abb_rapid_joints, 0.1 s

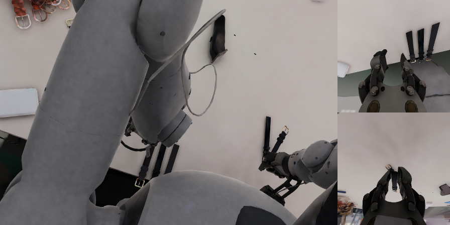R joints 48 -96 -103 -128 -71 10 -4, 256 -287 78, 0 0 -100, 35 94 0, 18. L joints 143 90 -119 -126 -84 23 2, 217 111 70, -1 0 -100, -34 -94 1, 34. Camera 78 225 885, 26 -20 -94, 30 -91 28
T_ROB_R: MoveAbsJ [47.7,-96.0,-102.9,-128.3,-70.8,10.5,-4.2], vmax, fine, tool0;
T_ROB_R: g_MoveTo 17.5;
T_ROB_L: MoveAbsJ [142.5,89.8,-118.8,-125.9,-84.4,23.1,1.9], vmax, fine, tool0;
T_ROB_L: g_MoveTo 33.7;

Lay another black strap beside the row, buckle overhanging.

T_ROB_R: MoveAbsJ [48.8,-94.2,-98.4,-129.1,-63.5,6.3,-3.6], vmax, fine, tool0;
T_ROB_R: g_MoveTo 0.0;
T_ROB_L: MoveAbsJ [139.7,88.8,-113.0,-124.8,-73.6,17.9,-3.2], vmax, fine, tool0;
